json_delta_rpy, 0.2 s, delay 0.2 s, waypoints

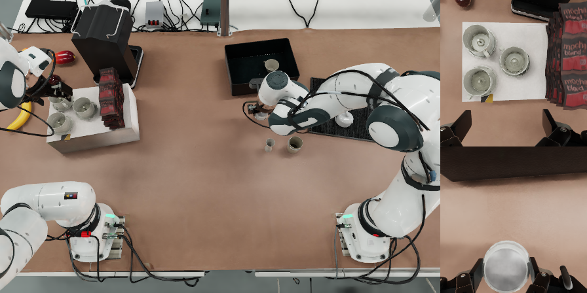R 458 -152 70, 22 2 -97, 9 -100 0, 62. L 348 588 345, 17 3 -98, 16 -99 0, 90. Camera -191 18 1187, 40 1 -92, 0 -100 -1

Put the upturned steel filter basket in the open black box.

{"right": {"position": {"x": -1.6, "y": -1.2, "z": 7.4}, "rotation": {"roll": 0.0, "pitch": 0.2, "yaw": 0.2}, "grip": 0.25}, "left": {"position": {"x": -0.3, "y": 0.3, "z": -0.4}, "rotation": {"roll": -0.2, "pitch": -0.1, "yaw": -0.3}}}
